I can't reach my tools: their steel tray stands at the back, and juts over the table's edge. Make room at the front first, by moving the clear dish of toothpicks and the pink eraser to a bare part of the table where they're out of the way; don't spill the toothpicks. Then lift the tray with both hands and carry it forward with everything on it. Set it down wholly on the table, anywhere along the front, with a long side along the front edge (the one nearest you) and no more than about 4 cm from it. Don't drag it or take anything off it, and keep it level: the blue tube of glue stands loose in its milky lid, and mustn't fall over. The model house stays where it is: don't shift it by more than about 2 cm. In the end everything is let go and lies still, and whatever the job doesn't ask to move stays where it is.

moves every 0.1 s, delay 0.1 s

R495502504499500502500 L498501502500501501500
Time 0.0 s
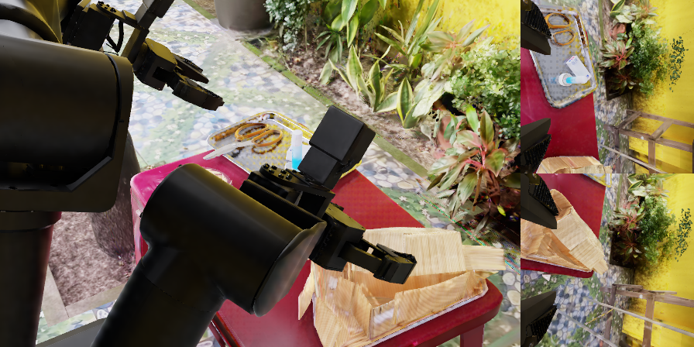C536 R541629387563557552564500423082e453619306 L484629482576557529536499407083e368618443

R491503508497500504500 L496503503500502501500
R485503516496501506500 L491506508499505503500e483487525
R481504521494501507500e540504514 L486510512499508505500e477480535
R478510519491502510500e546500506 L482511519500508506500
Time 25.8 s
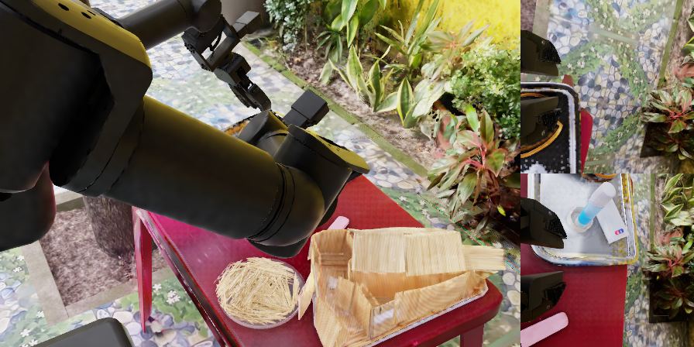C536 R524679480539577551565516426033e509597368 L499680559547586520561485423030e427600484

R501511499 L501509499
R501509499 L501508499
R501506499 L501505499
R501505499 L501503498
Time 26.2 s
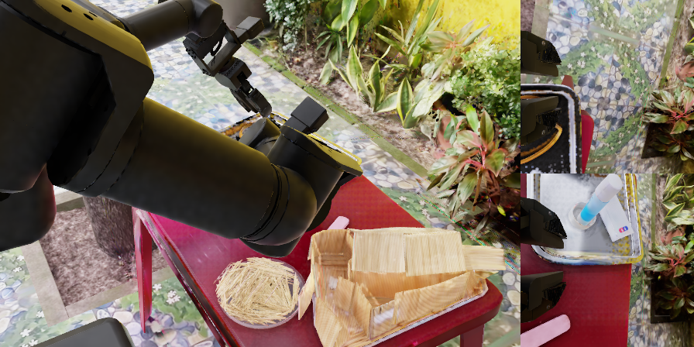C536 R524683480539577551565516426033e507598369 L500684559547586520561485422028e428598485

R502502500500501499467 L502502499500501500471
R501501500500500499467 L502501498499501500471
R501501499500500500477 L501500498499500500481
R501501498500500500487 L500500500500500500486
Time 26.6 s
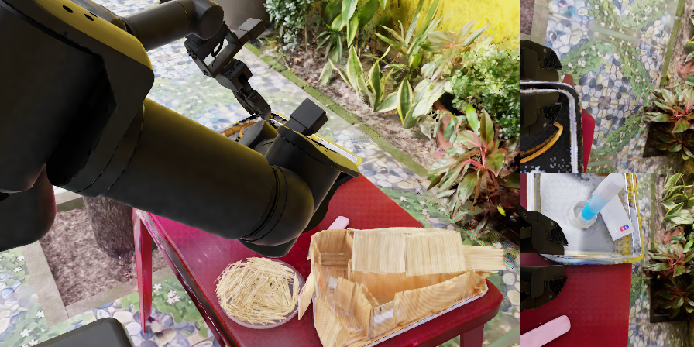C536 R524684480540576551565516426015e506599370 L500684559547586519561484422015e429598485

R501501498500500500486 L500500500500500500486
R501501498500500500486 L501500500500500500486
R501499499 L500498500
R500498499 L500497500
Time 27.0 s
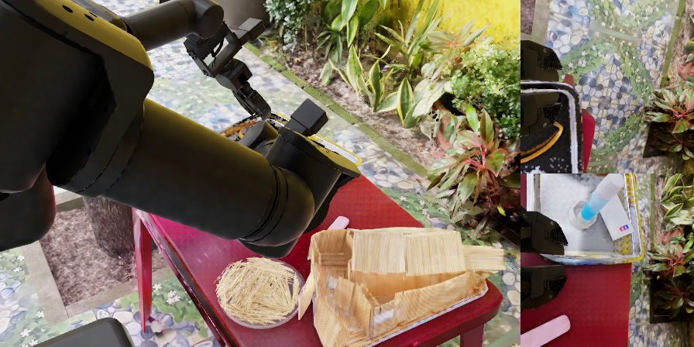C536 R524683480540576551565516426015e506599369 L500684559546587519561484422015e429598485

R500494499 L501493501
R501491500 L501490501
R502490501 L502489502
R501491501 L501490502
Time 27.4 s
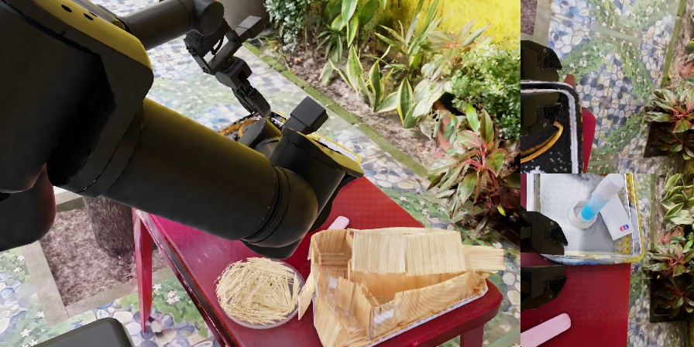C536 R524682480540576551565516426015e507598369 L500682558546587518561484422015e428598485

R501494501 L501493502
R501496501 L501496503
R501497500 L501498502
R501497501 L501497502
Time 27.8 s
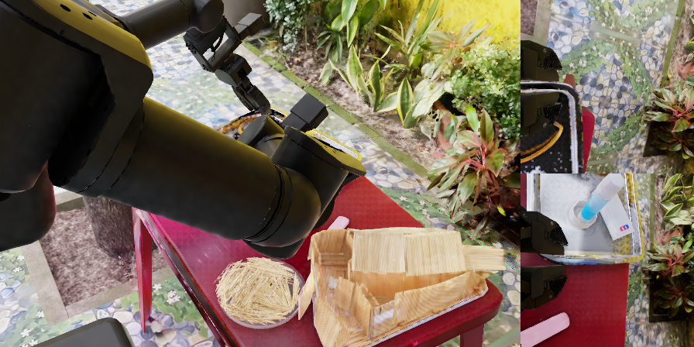C536 R524680480540576551565516426015e508598368 L500681558546587518561484422015e428599485

R502498501 L502497503
R501498501 L501497503
R501498501 L501497503
L501498502
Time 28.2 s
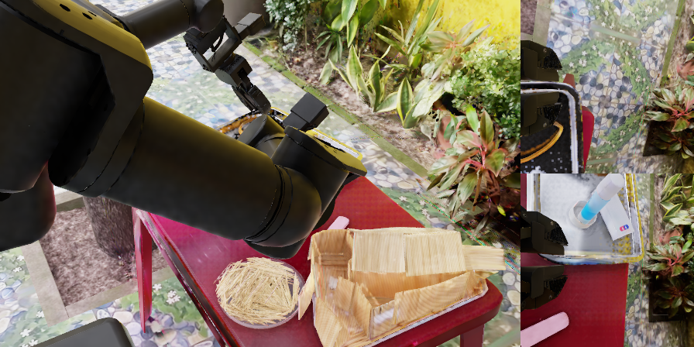C536 R524680480540576551565516426015e508598368 L500681558546587518561484422015e428599485

L500498502
hold
hold
hold
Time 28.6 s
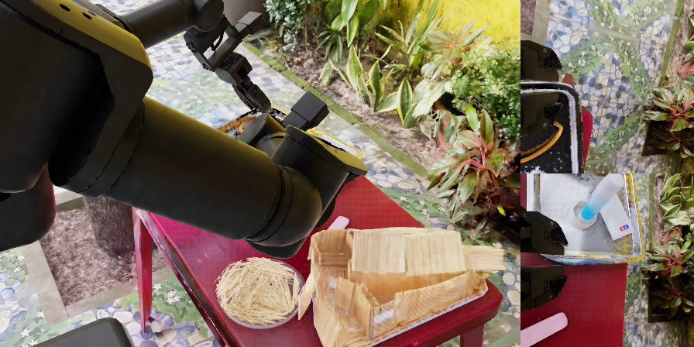C536 R524680480540576551565516426015e508598368 L500680559547587518561484422015e428599485

hold
R497499497 L498498498
R495497494 L496496496
R488495489499502500490 L492495491500501500490
R483494484 L488494487
R477496481500502501490 L484496483500502500490
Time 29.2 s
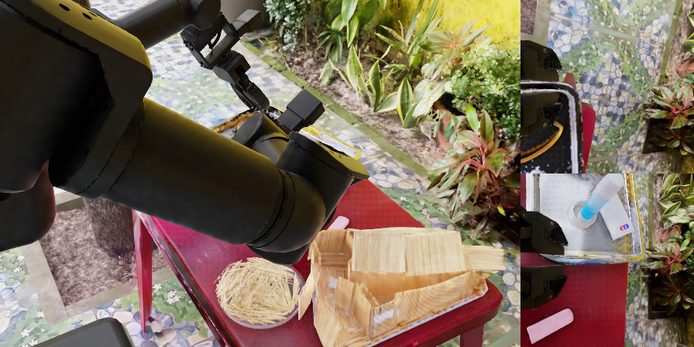C536 R521677477541576550564515424015e509598365 L499678556547586518560484421015e424602483

R475498478 L483498481500503500490
R472501477500502501490 L480501480
R472502476500502500490e491517480 L480502479500502500490
R471503476499502501490e489517480 L480503479500503500490
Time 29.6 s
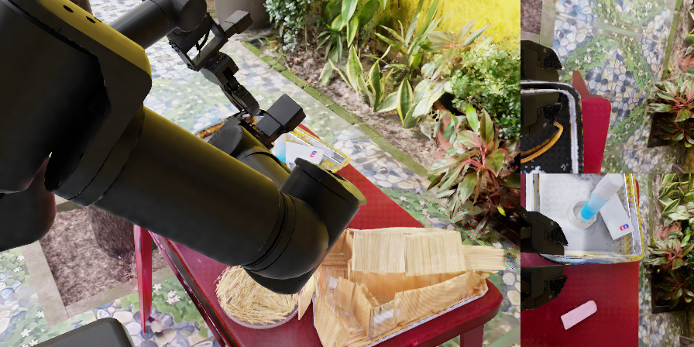C536 R513675468543576549561516422015e509602358 L493676548548586517557484419015e416609479

R471504475499503502490 L480504478500503501490
R472503476500503501490 L480502479500502501490
R471503476500502500490 L480502478499502501490
R471503475500502501490 L480503478499502500490
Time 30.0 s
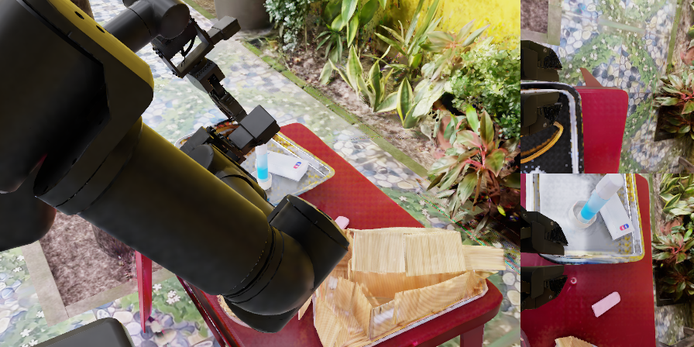C536 R503676459545576547558516420015e506607351 L486676539549586515553485417015e406614474

R471503475500502501490 L480503478499503500490
R471503475499502501490 L480503478
R471503476499502501490e482515483 L480503478500502501490
R471504476499503501490e479516481 L481503478500502501490
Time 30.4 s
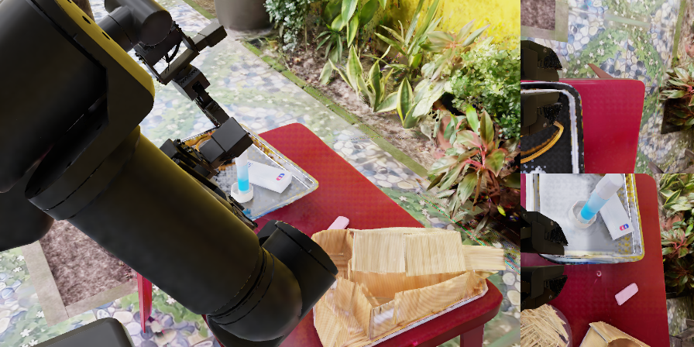C536 R493675449547576546555516418014e502611345 L479676530549586513550484415015e398617469

R472504477499503502490 L481503479499502501490
R481503485 L487503486
R485506488 L490506489499501500490
R486508488500501500490 L491507489
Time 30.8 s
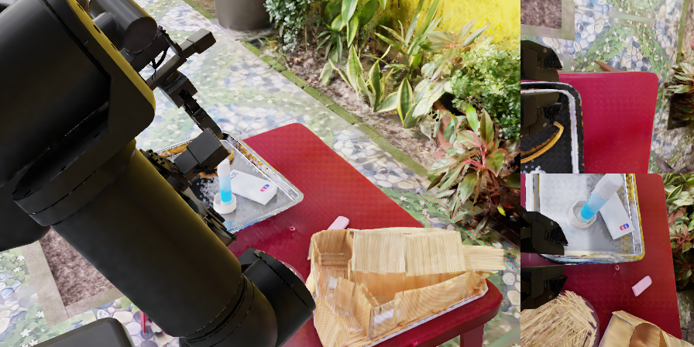C536 R485676442548576544552516416014e496616340 L474677524549586511547485413015e391619464

R487508489e484509489 L492508490
R492510493e485508490 L495510495500500500490
R495512497 L498511498
R496511498 L498511499
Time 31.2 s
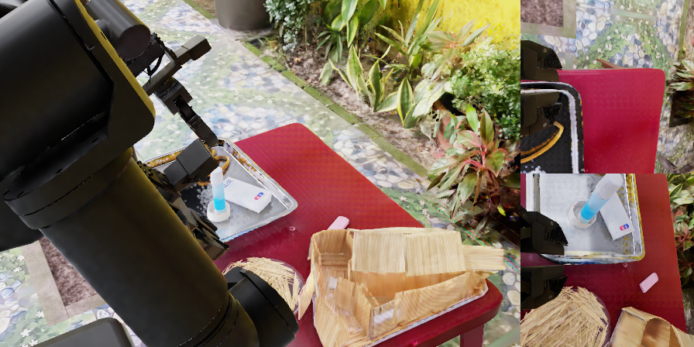C536 R482679439548576544551516416014e492618337 L472679521550586511546484413015e388619462

R497507498 L498507499e496499502
R497507498 L498506499e496498503
R497507499e490504495 L498507500
R497508498e488505495 L498509499
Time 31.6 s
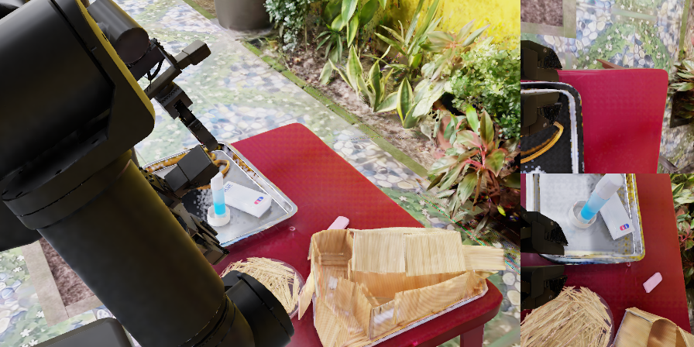C536 R482681439548576543551516415014e491618337 L472681521550586511546485413015e387619462

R496506498 L498506499
R497506499 L498505500
R498506499 L499506500
R497505498 L499505499
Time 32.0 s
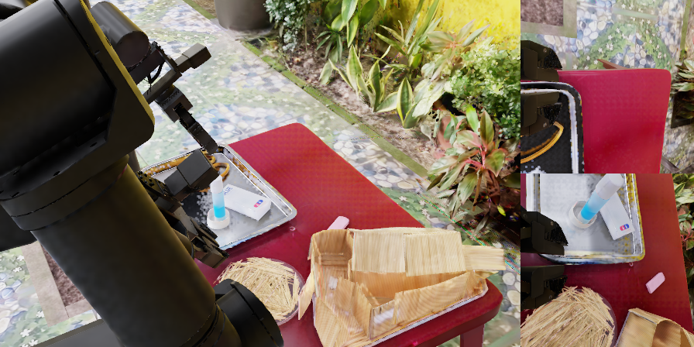C536 R482683439548576544551516416014e488619335 L472683521550586511546484413015e387619462

R497504498 L498504499
R497504498 L498504499
R497503498 L498504499
R497503498 L498503499
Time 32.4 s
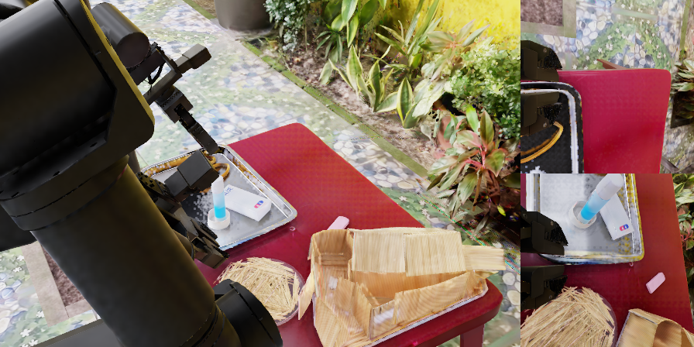C536 R482683439548576544551516415014e488620335 L472684521550586511546484413014e387619462

R497503498 L498503499
R497503498 L498503499
R497503498 L498502499
R498503498 L498501499
R498503498 L499502499
R498502499499500501514 L499501500499500500514
R499500500499500501509 L500500500499500500512
R500494500500500500507 L500495500499500500510
R502486501 L502489500
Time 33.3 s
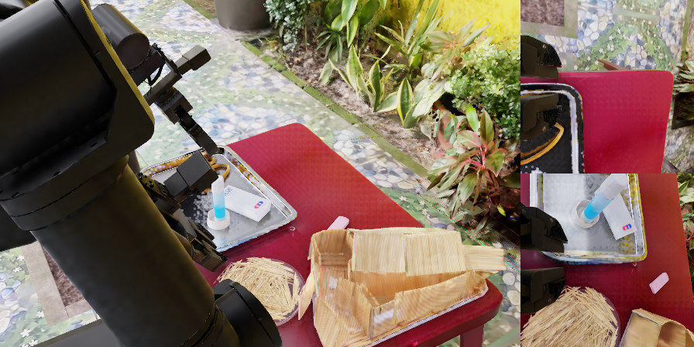C536 R481684439548577543551515415022e488620335 L471684521549586511547484413023e387619462

R503474500500500500500 L501477499
R503464499499499501500e502499493 L500468498500501500500
R506456492497497504519e509495488 L489464498500500503511
R506456481493496508519 L478466495500500505511
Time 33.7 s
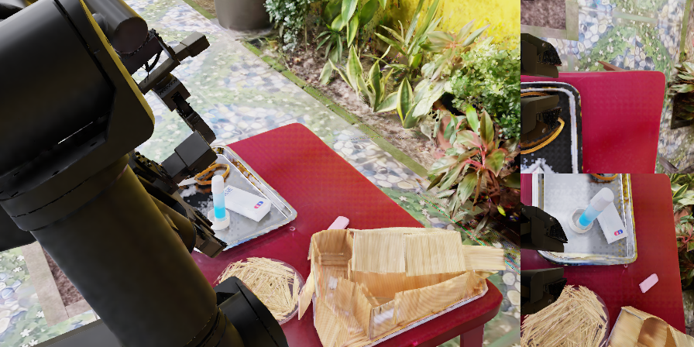C536 R481674437545579541553514416025e490618334 L470675521548587511547485413026e386617465

R511457481495493508528 L468469496500499507520
R510472494500496504520 L474477494499500506515e465467534
R508488500502500499513e499500495 L481481495499500504510e476475524
R501497501501500500505e493504498 L490487497e486485513
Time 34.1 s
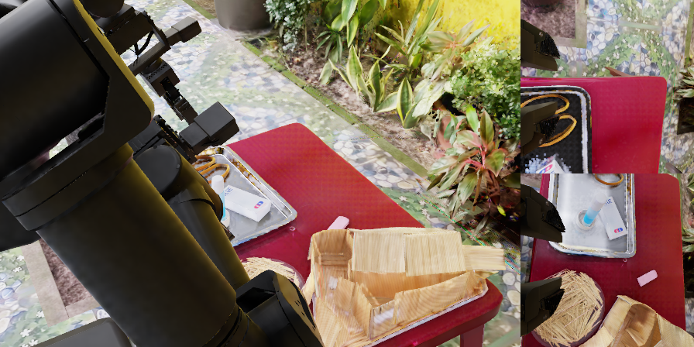C536 R483662431535585539557513419052e498614329 L463668520542590512549489413045e378610473

L496497498
R502498502 L499501496
R501498502 L500500496
R501498501 L501499497
